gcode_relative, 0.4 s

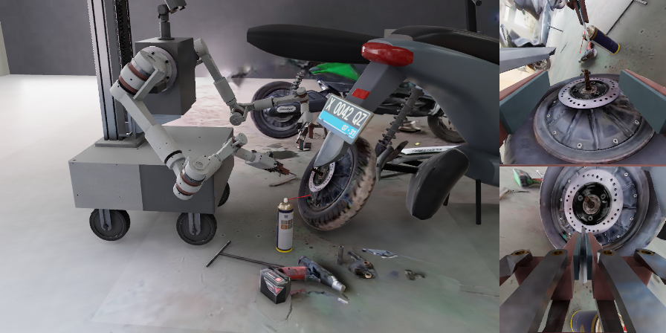R 487 -33 296, 67 55 -49, 73 -61 31, 6. L 577 200 352, 2 -90 -43, -47 37 -80, 78. Camera 514 -1775 953, -9 93 -34, 99 10 0

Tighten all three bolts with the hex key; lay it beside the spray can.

T1 G91 G1 X-51.0 Y-81.1 Z-25.7 A5.4 B-0.7 C15.9 S0.0
T2 G91 G1 X-4.5 Y10.8 Z8.5 A0.0 B0.0 C0.0 S78.2
